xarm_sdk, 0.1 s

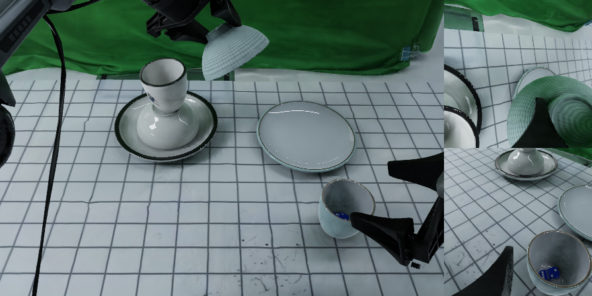R 293 -188 122, 58 69 -44, 77 -64 0, 98. L 532 20 209, 38 -60 -70, -13 -79 60, 49. Camera 20 13 505, 67 0 -74, 1 -100 1
right.set_servo_cartesian([292.8, -188.4, 121.7, 179.6, -63.7, 50.3])
right.set_gripper_position(844)
left.set_servo_cartesian([532.0, 20.1, 209.3, 139.2, -22.4, 8.7])
left.set_gripper_position(419)

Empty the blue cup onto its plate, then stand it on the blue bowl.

right.set_servo_cartesian([292.9, -188.3, 121.8, 179.4, -63.7, 50.6])
right.set_gripper_position(847)
left.set_servo_cartesian([534.4, 21.2, 210.2, 139.1, -23.0, 9.3])
left.set_gripper_position(61)
